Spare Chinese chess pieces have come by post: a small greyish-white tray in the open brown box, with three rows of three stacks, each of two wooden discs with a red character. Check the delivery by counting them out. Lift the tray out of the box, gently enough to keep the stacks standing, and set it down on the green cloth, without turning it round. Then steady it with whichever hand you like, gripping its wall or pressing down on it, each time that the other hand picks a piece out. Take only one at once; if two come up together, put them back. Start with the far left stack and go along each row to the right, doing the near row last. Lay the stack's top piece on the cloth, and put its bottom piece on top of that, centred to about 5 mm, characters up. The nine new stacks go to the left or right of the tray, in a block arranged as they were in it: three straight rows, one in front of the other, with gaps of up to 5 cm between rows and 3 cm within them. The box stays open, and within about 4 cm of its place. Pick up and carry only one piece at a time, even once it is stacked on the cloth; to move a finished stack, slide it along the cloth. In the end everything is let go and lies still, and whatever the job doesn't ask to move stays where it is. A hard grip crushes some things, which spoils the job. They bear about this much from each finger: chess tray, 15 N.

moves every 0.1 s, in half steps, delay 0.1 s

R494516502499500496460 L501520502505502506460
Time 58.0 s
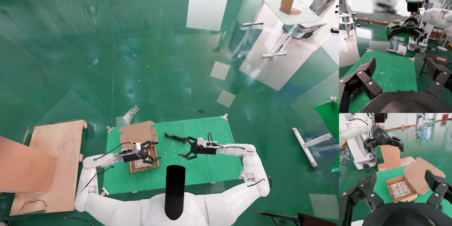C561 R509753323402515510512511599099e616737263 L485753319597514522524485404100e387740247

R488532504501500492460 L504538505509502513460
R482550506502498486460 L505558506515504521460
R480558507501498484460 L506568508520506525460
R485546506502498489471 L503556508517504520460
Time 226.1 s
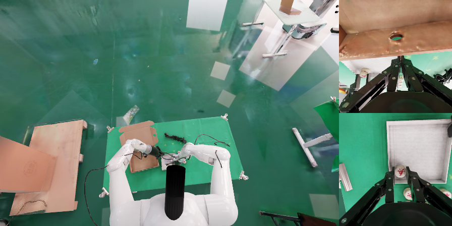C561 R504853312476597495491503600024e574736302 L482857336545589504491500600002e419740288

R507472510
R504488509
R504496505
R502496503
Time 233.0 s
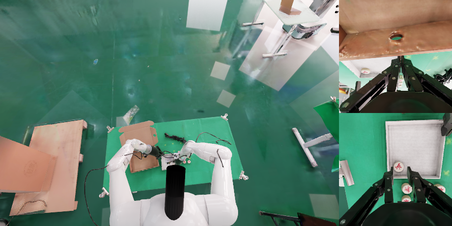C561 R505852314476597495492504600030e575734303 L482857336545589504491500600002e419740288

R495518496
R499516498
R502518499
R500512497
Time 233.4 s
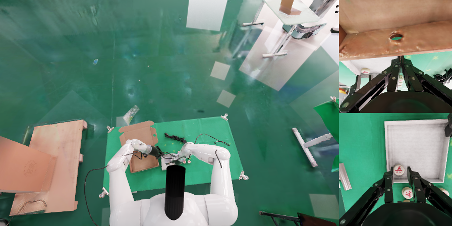C561 R504855313476597495492503600030e573736302 L482857336545589504491500600002e419740288

R500512497
R502514499
R503516498
R502510499
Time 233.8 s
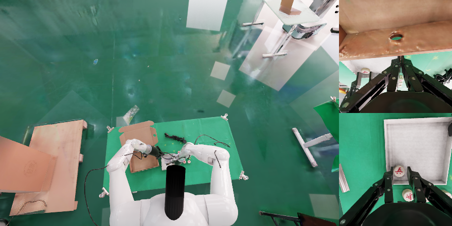C561 R504857313476597495492503600030e573737301 L482857336545589504491500600002e419740288

R502504499
hold
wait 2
R502502499500500500491
R502502499500500500491
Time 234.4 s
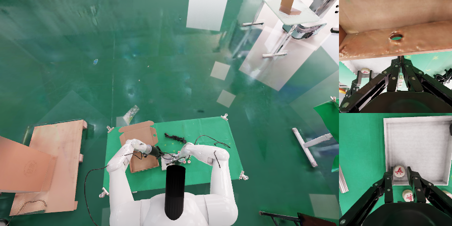C561 R504858313476597495492503600028e573738301 L482857336545589504491500600002e419740288

R502502499500500500493
hold
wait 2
R502494499500500500507
R502486499
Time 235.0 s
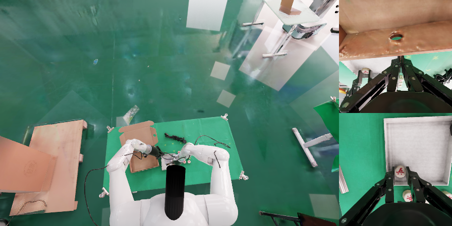C561 R504858313476597495491503600024e573737301 L482857336545589504491500600002e419740288

R501474502
R499464506
R504462509
R513466511
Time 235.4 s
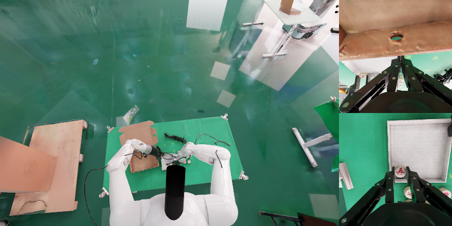C561 R504852312476597494491504600024e575735302 L482857336545589504491500600002e419740288

R511480509
R504492505
R498496504
R498496504
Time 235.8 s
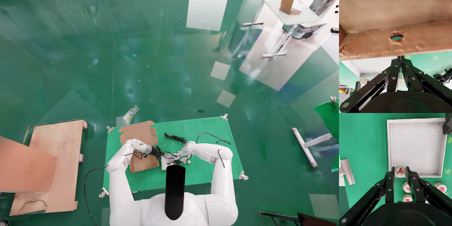C561 R506850313476597495491503600024e576734303 L482857336545589504491500600002e419740288

R498496504
R498496504
R500498503
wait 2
R516498506497500500500
R534498510
R558500515
